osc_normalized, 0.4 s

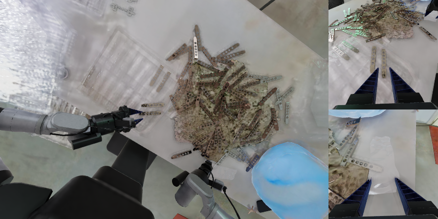R 189 -406 12, 17 -62 -77, -97 -26 0, 68. L 257 80 55, 45 -62 -64, -81 -58 -1, 34. Camera 449 70 756, -15 -10 -98, 54 -84 0

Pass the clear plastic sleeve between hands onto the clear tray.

[-0.039, 0.142, 0.143, -0.003, -0.004, -0.003, 0.49, 0.000, 0.000, 0.000, 0.000, 0.000, 0.000, 0.34]
